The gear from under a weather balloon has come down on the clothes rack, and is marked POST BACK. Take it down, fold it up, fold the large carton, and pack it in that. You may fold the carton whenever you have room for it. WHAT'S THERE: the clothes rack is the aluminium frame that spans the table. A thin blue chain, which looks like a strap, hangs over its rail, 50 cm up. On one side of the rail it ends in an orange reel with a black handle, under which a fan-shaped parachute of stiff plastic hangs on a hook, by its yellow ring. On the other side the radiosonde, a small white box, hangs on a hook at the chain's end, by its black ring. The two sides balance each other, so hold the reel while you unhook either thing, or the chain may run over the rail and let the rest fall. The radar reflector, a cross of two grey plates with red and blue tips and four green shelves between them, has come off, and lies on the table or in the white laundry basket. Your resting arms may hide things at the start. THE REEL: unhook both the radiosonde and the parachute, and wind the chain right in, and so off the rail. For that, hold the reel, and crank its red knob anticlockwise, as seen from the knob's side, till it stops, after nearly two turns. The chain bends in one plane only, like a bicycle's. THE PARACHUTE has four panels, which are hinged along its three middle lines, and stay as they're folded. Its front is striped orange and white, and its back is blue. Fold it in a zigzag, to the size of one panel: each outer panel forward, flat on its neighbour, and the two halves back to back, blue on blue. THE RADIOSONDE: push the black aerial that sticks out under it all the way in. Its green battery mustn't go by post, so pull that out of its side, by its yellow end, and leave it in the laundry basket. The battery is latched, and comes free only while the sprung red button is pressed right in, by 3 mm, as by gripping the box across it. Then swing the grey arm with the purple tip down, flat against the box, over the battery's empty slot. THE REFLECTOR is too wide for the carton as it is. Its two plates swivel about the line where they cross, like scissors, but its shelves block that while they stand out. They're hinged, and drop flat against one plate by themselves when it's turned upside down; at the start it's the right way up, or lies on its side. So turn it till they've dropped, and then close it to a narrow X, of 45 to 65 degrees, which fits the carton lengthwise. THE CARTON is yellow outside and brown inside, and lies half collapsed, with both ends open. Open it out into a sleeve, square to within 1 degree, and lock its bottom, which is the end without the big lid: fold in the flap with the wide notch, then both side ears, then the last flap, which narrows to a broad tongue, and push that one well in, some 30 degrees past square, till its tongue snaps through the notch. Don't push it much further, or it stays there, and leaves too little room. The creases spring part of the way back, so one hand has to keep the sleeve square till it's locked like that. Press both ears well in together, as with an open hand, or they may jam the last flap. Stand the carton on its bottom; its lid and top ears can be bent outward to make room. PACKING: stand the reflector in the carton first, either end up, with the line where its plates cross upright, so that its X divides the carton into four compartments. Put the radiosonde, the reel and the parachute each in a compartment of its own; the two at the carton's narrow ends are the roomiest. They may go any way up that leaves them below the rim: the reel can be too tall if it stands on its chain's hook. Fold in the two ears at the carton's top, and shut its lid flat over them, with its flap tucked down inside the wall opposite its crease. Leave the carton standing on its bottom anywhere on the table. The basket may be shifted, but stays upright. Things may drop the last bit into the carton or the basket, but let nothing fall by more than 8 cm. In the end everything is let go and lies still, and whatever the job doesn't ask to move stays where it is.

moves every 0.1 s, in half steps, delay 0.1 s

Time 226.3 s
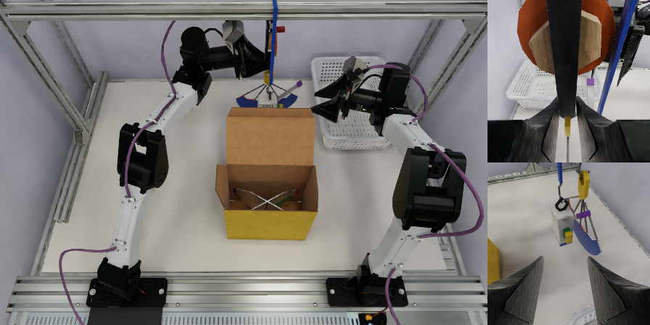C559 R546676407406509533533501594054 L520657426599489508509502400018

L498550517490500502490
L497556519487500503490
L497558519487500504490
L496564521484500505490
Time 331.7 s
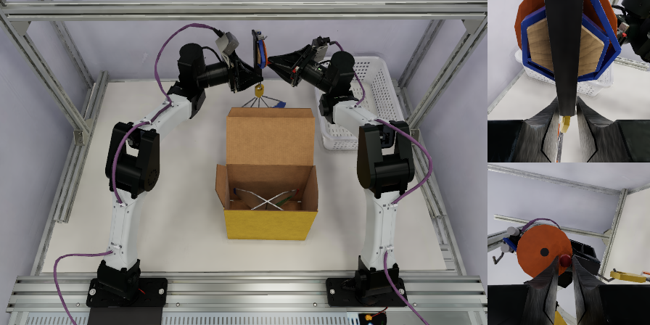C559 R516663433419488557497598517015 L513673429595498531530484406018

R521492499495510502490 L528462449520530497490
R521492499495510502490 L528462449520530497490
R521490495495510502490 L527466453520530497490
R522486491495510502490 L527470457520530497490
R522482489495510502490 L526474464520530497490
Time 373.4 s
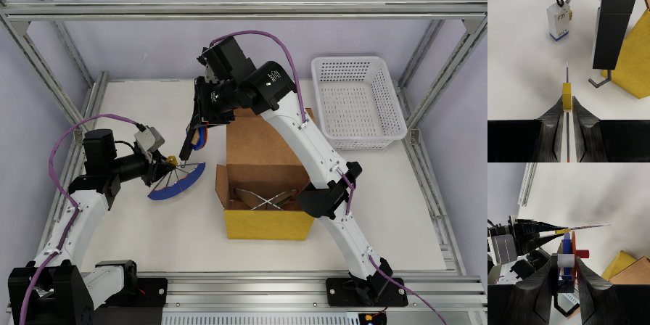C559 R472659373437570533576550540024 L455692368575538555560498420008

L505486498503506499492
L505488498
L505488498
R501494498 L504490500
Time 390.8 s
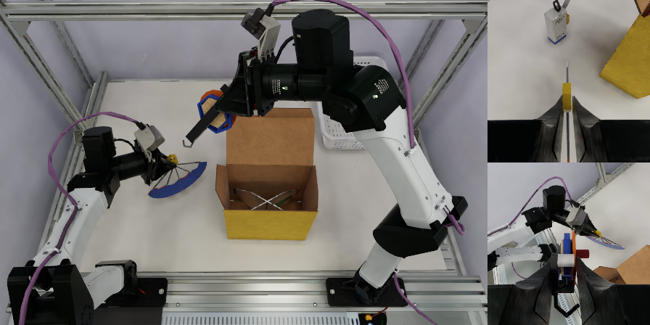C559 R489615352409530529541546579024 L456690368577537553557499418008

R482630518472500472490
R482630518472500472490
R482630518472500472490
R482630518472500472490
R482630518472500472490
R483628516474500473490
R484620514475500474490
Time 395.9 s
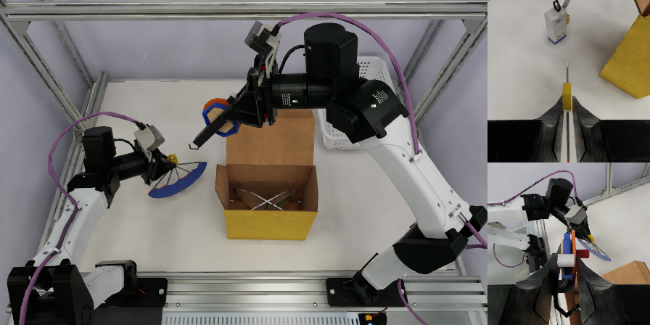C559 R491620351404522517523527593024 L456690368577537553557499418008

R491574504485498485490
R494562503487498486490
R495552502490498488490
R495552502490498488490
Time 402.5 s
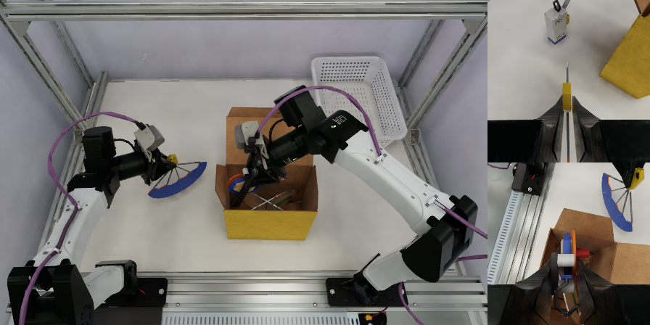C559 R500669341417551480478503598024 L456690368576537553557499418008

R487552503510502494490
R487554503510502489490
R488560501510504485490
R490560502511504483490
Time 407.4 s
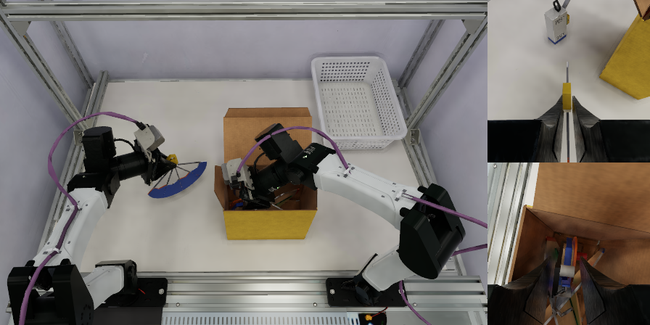C559 R498697340425564484478499598034 L456690368576537553557499418008

R503502499
R504502497
hold
R503502499
hold
R503502499
hold
hold
hold
hold
R504502497
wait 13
R501484498 L502458505487484482492
R501468498 L503416511473468466492
R501450498 L496378516463456449492
R497432501501498503500 L487350520461448441492
R492412507505498507500 L478354516453446435492
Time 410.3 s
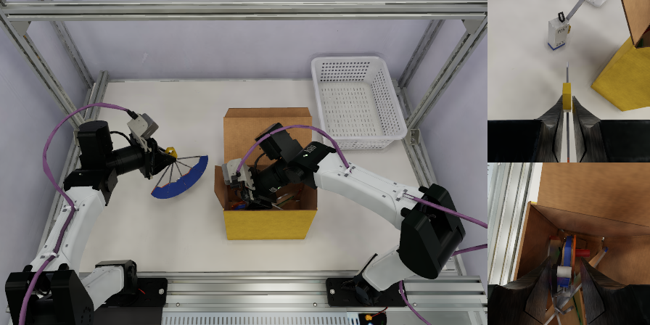C559 R499696339427566483479503598034 L456681369575533558565482426008

R488400510508498511500 L477370510446446431492
R496380512508496511500 L480380508438450428492
R507362513508496511500 L486384506438454425492
R509352514516500513500 L494376512438458423492
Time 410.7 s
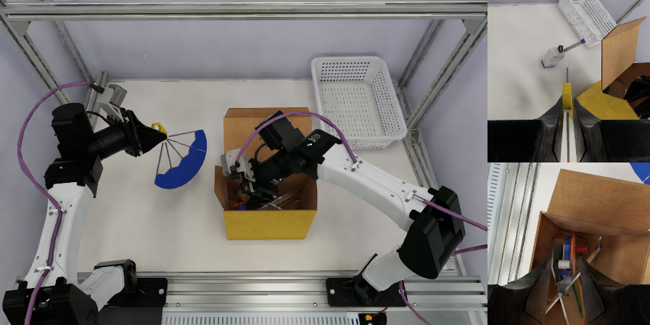C559 R499685339427567483479503598034 L453661372568524569570448450008

R508360511520502513500 L499374520437460422492
R490392506538510513500 L512376538433462420492
R476406508557518516500 L519378550433464420492
R455412508577524522500 L518418539448472439492
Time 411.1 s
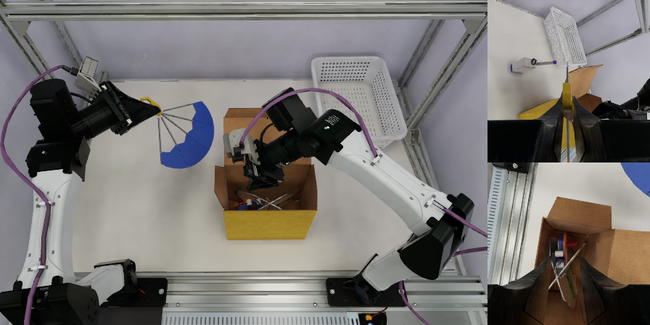C559 R501670341426567491483494598034 L453641376563520575553418478008

R442412522589530528500 L513458523465482459492
R433412542594538531500 L502490505478486477492
R429408555595544534500 L499496502488490489492
R428400562598546537500 L499494502494494495492
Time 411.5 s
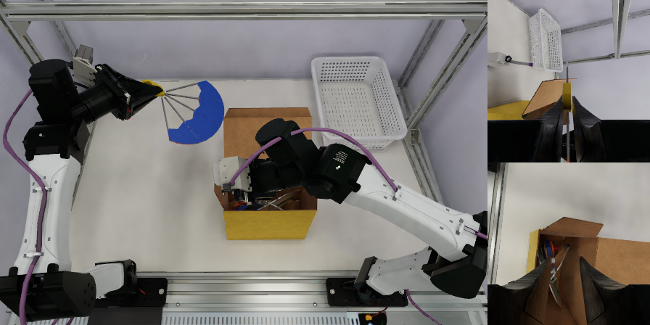C559 R495665336424562519489459591034 L455634379561521576537407497008

R431388559599546540500 L499494502497496496492
R437376555601546543500 L500492500
R440362550602544546500 L502492501
R442362547601544548500 L502492501
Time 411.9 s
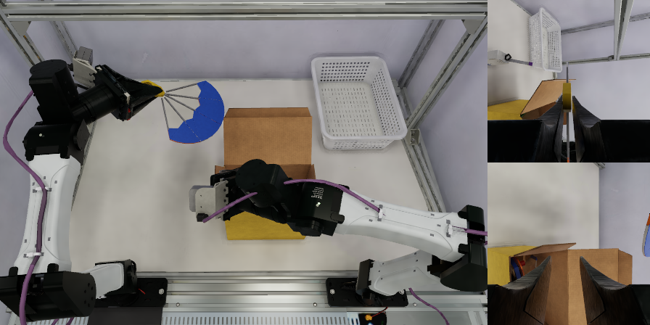C559 R486661340425542551503426567034 L455635379560522577536407499008

R443368540600544545500 L502492501
R449370532599544544500 L502492501
R456364524598544546500 L502492501
R477372515576534544500 L499492502
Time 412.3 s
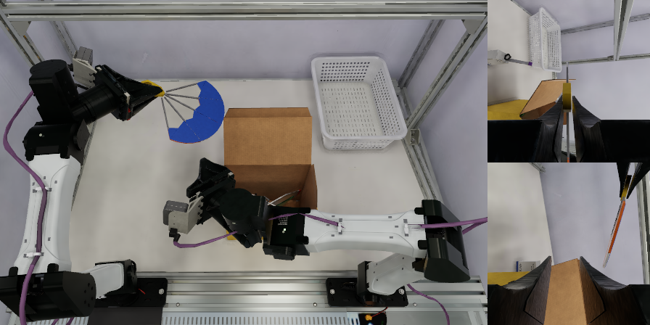C559 R475655344431510571516405528034 L455635379560522577535406499008

R495386509556526540500 L499492502
R512404502535518536500 L500492500
R522418498520510531500 L500492500
R521428495513506527500 L500492500
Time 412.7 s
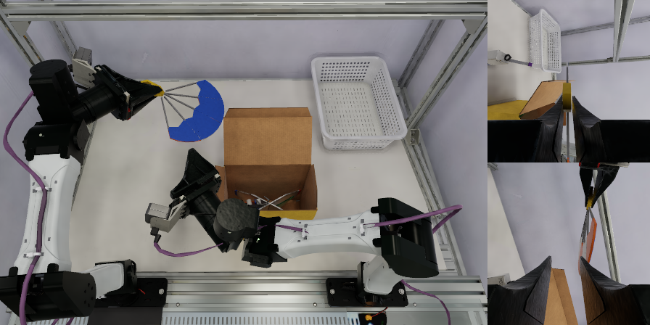C559 R471648346438486577525403503034 L455635380560522577535406500008

R513444493509502522500 L500492500
R510452494506502519500 L501492498
R508456493506500519500 L501492498
R508458493505500516500 L501492498
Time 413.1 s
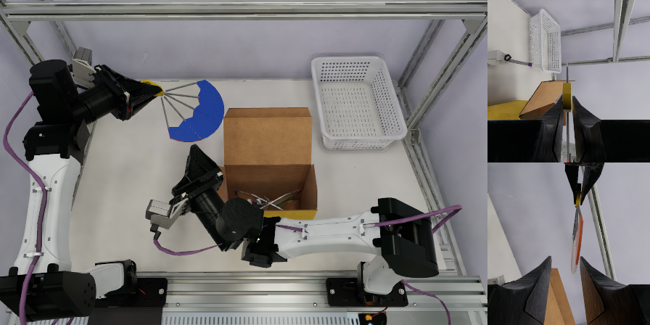C559 R473645347440483578528404500034 L455635380559522577535406500008

R506458492507500517500 L501492498
R506458492505500516500 L501492498
R506458492505500516500 L501492498
R506460492505500516500 L501492498
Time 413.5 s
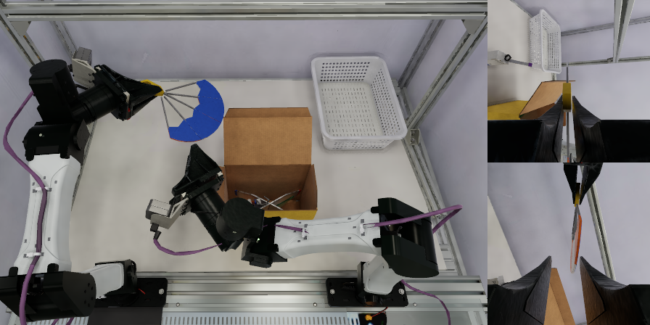C559 R473645347440482578528404500034 L455634380559522577535406500008

R506460492505498516500 L501494498
R505460491505498516500
R506460492505498516500
R506460492505500516500
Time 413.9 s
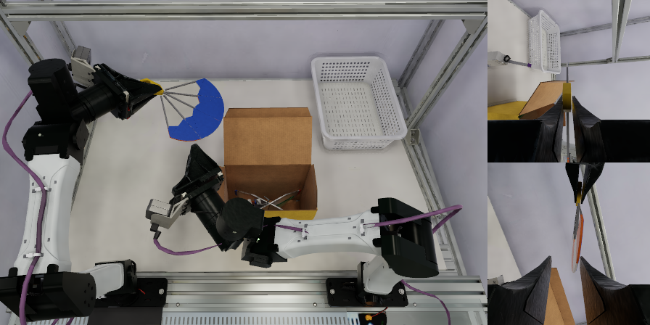C559 R473645347440482578528404499034 L455634380559522578535406499008

R506460492505500516500
R506460492505500516500
R506460492505498516500
R506460492505498516500
R506460492505498516500
R506460492505500516500
R506460492505500516500
R506462492505500516500
R505464494503500515500
R505466494503500515500
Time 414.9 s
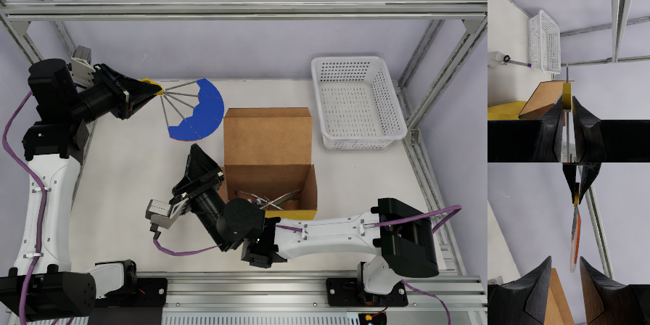C559 R473644346440481578529404499034 L455634380559522578535406499008

R505468496503500513500
R505468496504500513500
R505468496504500513500
R505468496503500513500
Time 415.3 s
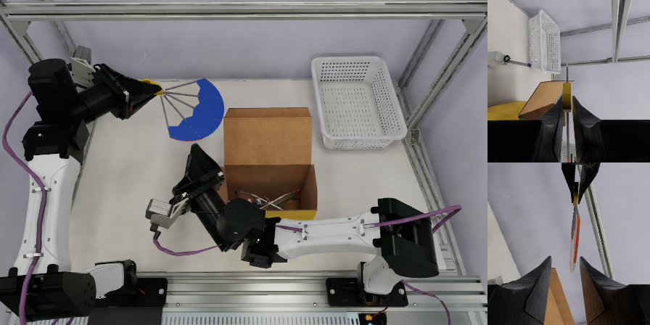C559 R473644346441481578529404499034 L455634380559522578535406499008

R505468496503498513500
R505470496503498513500
R505468496503498513500
R503470495503498513500
R503470495503498513500
R503470495503498513500
R503470495503498513500
R505470496503498513500
R503470495503498513500
R503472495503500511500
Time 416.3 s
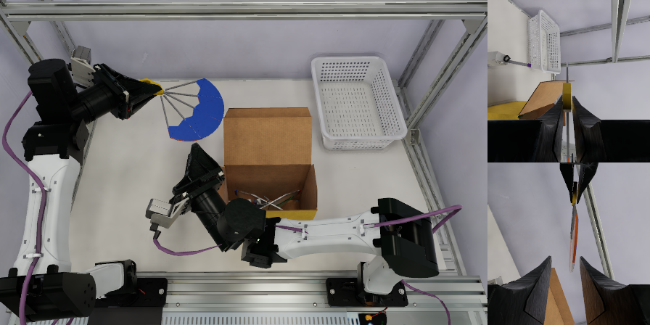C559 R473643346441480578530405498034 L455634379559521578535406499008

R503474495502500510500
R502476496503500508500
R504478497503500508500
R503478499503500508500
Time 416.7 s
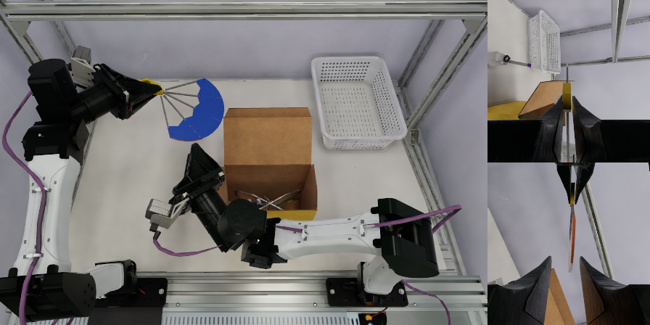C559 R473643346441479578532405498034 L455634379559521578535406499008

R503478499503500508500
R503480499502500505500
R503480499502500505500
R503480499502500505500
R503480499502500505507
R503480499502500505507
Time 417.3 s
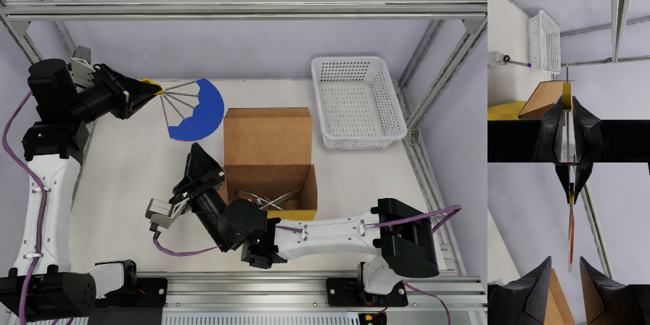C559 R473642346441478578532405498034 L455634379559521578535406499008

R503480499502500505505
R503480499502500505500
R503480499
R503482499
R499482502
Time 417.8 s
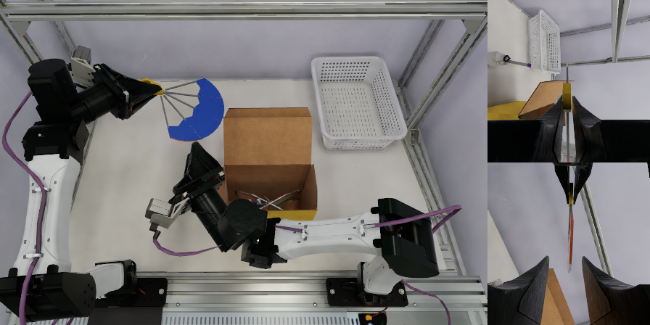C559 R473642346441478578533406498040 L455634379559521578535406499008

R495484504
R489486512
R483488520
R475494530
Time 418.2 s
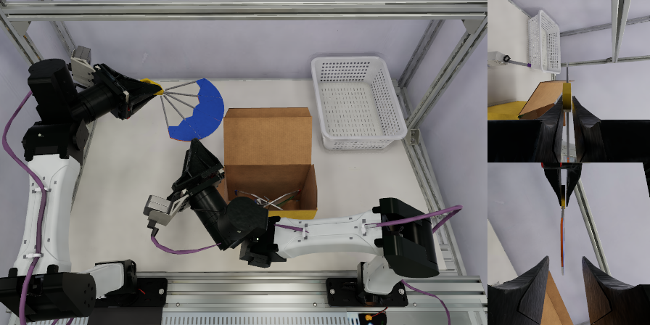C559 R473638346442475578536407497040 L455634379559521578535406499008

R466506534
R462520539500500491500
R459530535499498488500
R464528535498498490500 L505504494
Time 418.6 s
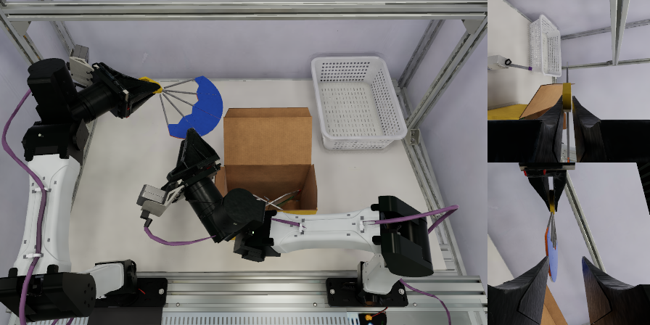C559 R471633348443472578539408496040 L454633381557521579536407499008

R473528531498498490500 L509504491495506497492
R478524534497500492500 L510506489495506497492
R478526538497502492500 L510506489495508497492
R478524543497502492500 L510506489495508497492
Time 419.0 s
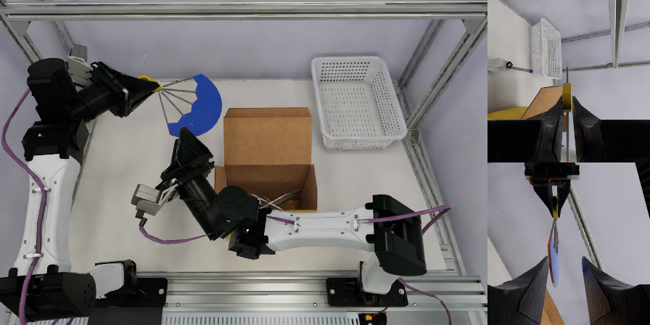C559 R468633349442473576539408496040 L454633381556520580536407499008

R479524545497502492500 L511506488495508497492
R484526544496504491500 L514508487493510496492
R490528542496504491500 L515508485493510496492
R495530540495506493500 L515508483493512496492
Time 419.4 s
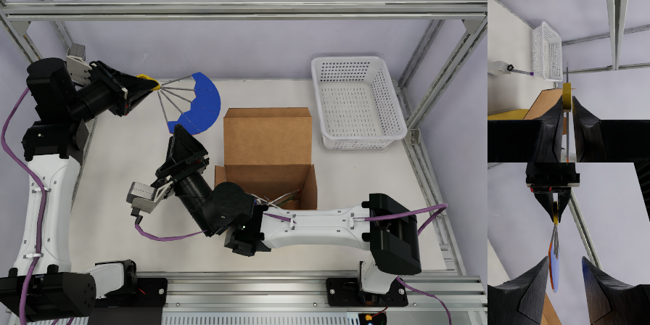C559 R466632349440472575538408497040 L453633382554520581536407498008

R498532539495508493500 L515508483493512496492
R499532540495508493500 L515508483493512496492
R499534540495510493500 L515508483493512496492
R499534540496510491500 L515508483493512496492
R499534540496510491500 L515508483493510496492
R499534540496510491500 L515508485493510496492
R499534540496510491500 L515508485493510496492
R500534538495510493500 L515508485493510496492
R501534541495510493500 L515508485493510496492
R501532541495510493500 L515508485493510496492
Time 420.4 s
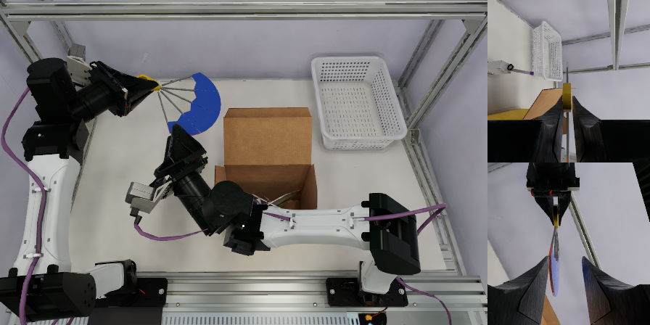C559 R465632349439472574539408497040 L453633382555520581536407499008

R500532538496510491500 L515506485493510496492
R500534538496510491500 L515506485493510496492
R501534541496510491500 L515506485493510496492
R501534541495510493500 L515506485495510497492
R501532541495510493500 L515506485495510497492
R502532539495510493500 L515506485495510497492
R502532539495510493500 L515506485495510497492
R501534541495510493500 L515506485495510497492
R501532541496510491500 L515506485495510497492
R502532539496510491500 L515506485495510497492
R502534539495510493500 L515506485495510497492
R502534539495510493500 L515506485495510497492
R501532541495510493500 L515506485495510497492
R502532539495510493500 L515506485495510497492
R502534539496510491500 L515506485495510497492
R501532541496510491500 L515506485495510497492
R509538530496510491522 L515506485495510497492
R518542518495510493522 L515506485495510497492
R519542519495510493517 L515506485495510497492
R526546511495510493500 L514506487495510497492
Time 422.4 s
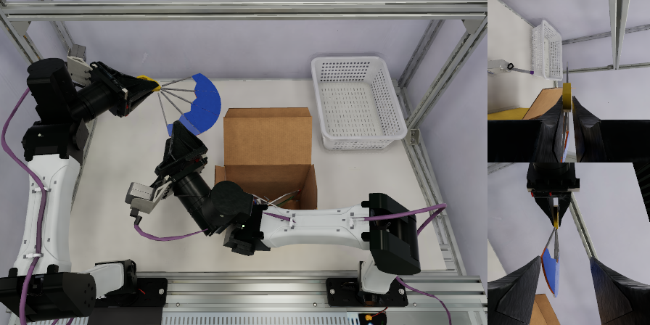C559 R465633349438473574538408497061 L453633381555521581536407499008

R532538508496512495500 L510504489496506498492
R537528503496512498500 L505504496
R536512505497512501500
R538502504498510504500 L492502507
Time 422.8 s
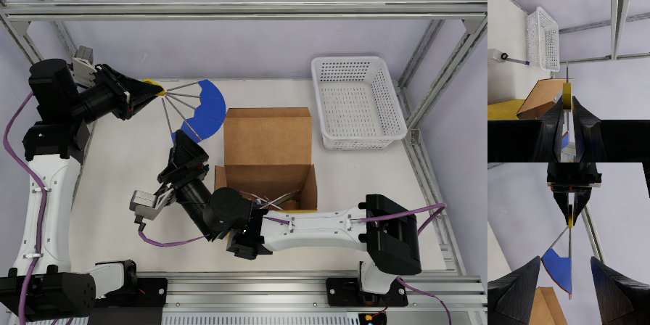C559 R465639349438477575533406498062 L456633379562521576534406499008

R536498501500508504500 L487502511501492503492
R538502500500508504500 L486502513503490504492
R538504497500508504500 L485500515503488504492
R533508497499508502500 L483500516504488505492
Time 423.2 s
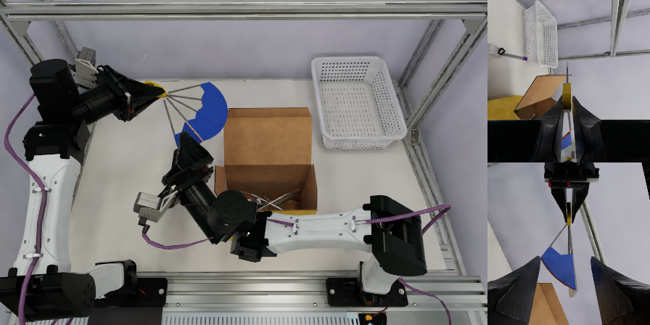C559 R468638348439476575534406498062 L457634378563522574533405500008

R526510498499508502500 L482498518504488505492
R520510501498506499500 L482498518504488505492
R516512504498506499500 L482496518506486505492
R515514506 L483496520506486505492
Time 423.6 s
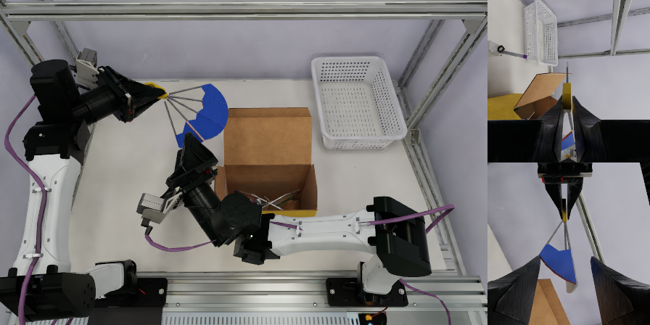C559 R470638347440475576536407498062 L458634377564522574532405501008

R515514506 L481496519506486505492
R513514505 L481496519506486505492
R513514505 L481496519506486505492
R512512504 L481496519506486505492
R508512502 L480494521508486506492
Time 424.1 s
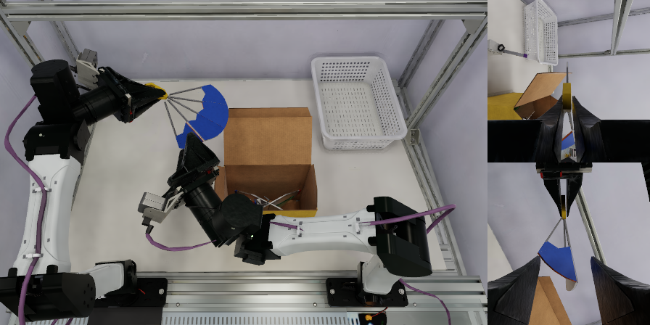C559 R471638347442475577536407497062 L458634377564523573532405501008

R508512502 L480494521508486506492
R506510501 L480494521509486505492
R505510503 L480492521509486505492
R504510502 L480492521509486505492
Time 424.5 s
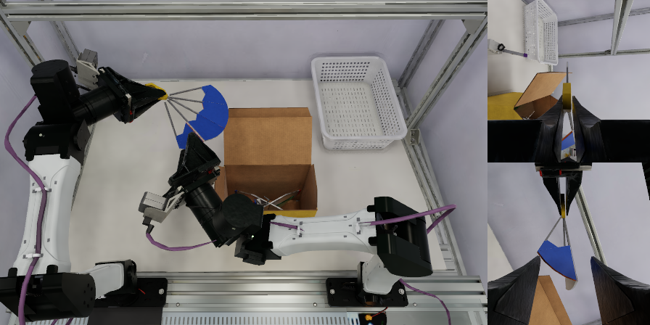C559 R471638347442475578536407497062 L458634377564523573532405501008

R504510502 L482492522509486505492
R504510502 L482492522509486505492
R504510502 L482492522509486505492
R504510502 L480492521509486505492
R504510502 L480492521509486505492
R504510502 L482494522508486506492
R502506501 L483492520509486505492
R501504503 L483494520509486505492
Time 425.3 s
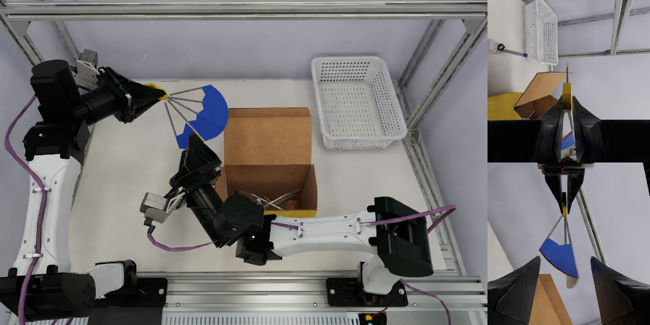C559 R472639347442476578535407497062 L458634377564523573532405501008

L482494522509486505492
L482494522508486506492
L482494522508486506492
L481494524508486506492
L481494524508486506492
L481494524508486506492
L481494524508486506492
L481494524508486506492
L483494520509488505492
L486494518507490504492
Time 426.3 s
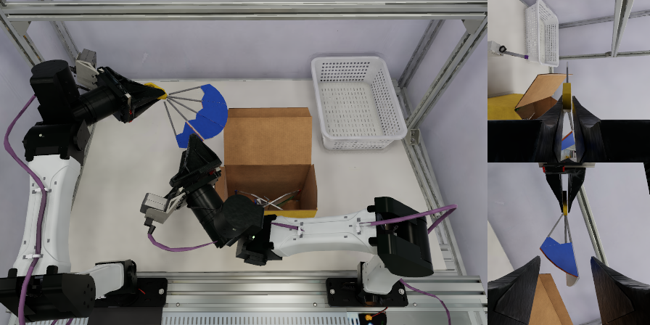C559 R472639347442476578535406497062 L457634377562523575533406502008

L491494513507494504492
L493496510504496502492
L494498508
L494498508
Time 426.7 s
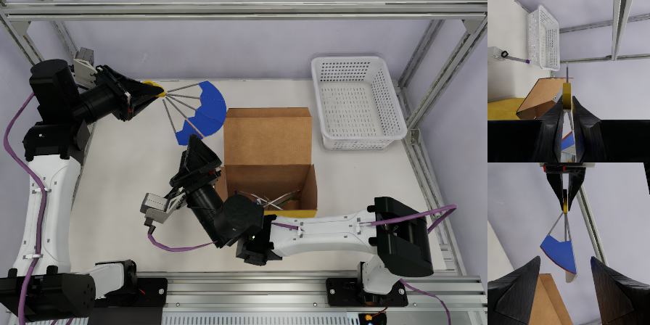C559 R472639347442476578535406497062 L456634378561522576534406501008

L494498508
R503504495509502487514 L494498508
R508506493518504473514 L495496506
R512508490525506461510 L495498506
R512502490529508457500 L495498506
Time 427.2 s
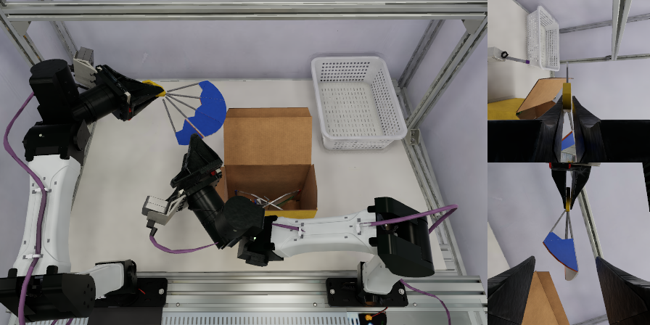C559 R473641347442477578528404493076 L456634379561522576534406500008

R511496488532508456500 L495498506
R509498487534508452500 L495500506
R506502488533506454500 L495500506
R503502490531504458500 L495500506
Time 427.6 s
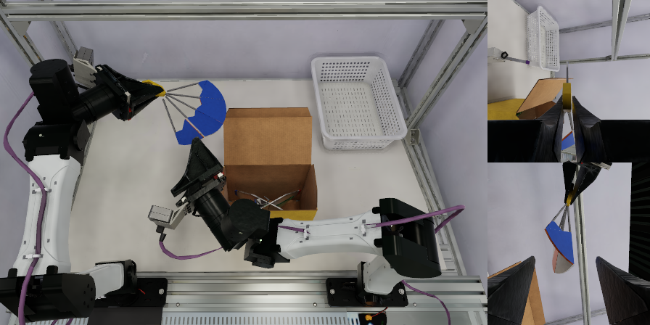C559 R475642346441479578508402480076 L456634379561522576534406500008

R493496496523502469500 L495500506
R486492506516502479500 L495500506
R478488516511500488500 L495500504
R473488522506500492500 L495500504
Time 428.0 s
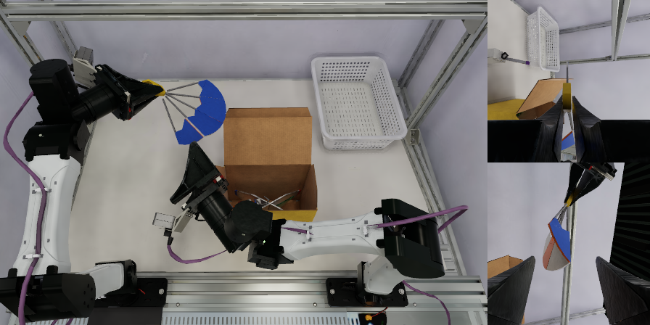C559 R476642346439480576494405470076 L456634379560522577534406500008

R466486527505498494500 L498500504
R459490524503498495500 L498500504
R456498520501496494500 L498500504
R461504514501496494500 L498500504
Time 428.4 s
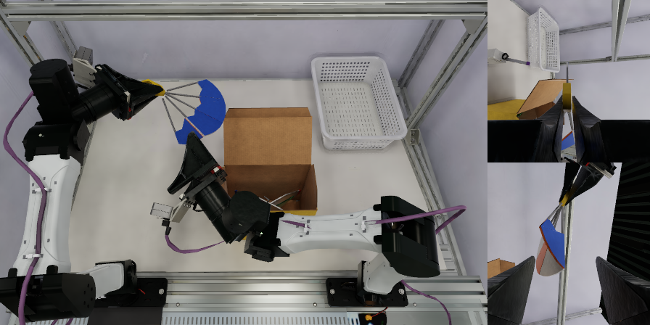C559 R474639350440478577493405468076 L456634379560522577534406500008

R464504513501496494500
R467502512
R465502516
R465502516
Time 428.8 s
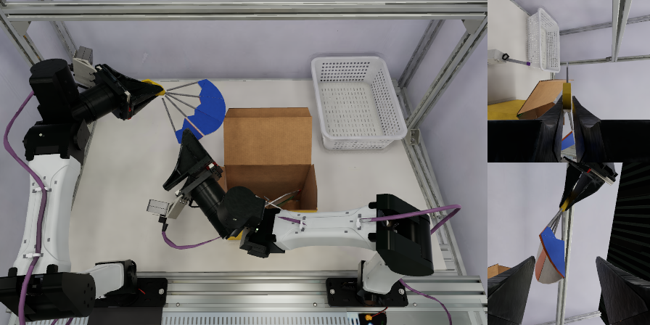C559 R472639351439479576492406468076 L456634379560522577534406500008

R466502514
R470504509
R474504507
R476506503
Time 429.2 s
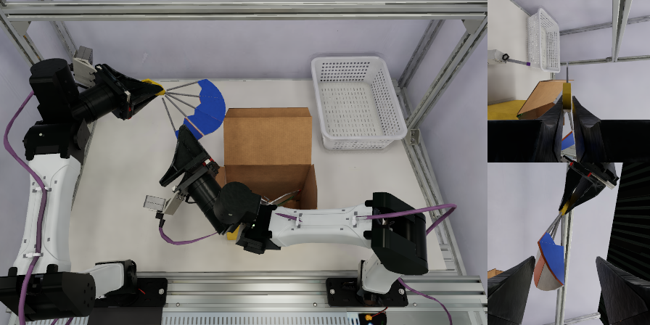C559 R471638353439479576492406467076 L456634379560522577534406500008

R478506504
R478504504
R478504504
R478504502
R478504504
R478506504
R478506504
R478506502
R478504502
R478504502
R479504505
R479504505
R480504503
R478504502
R478504502
R478504502
R479504505
R479504505
R482506504
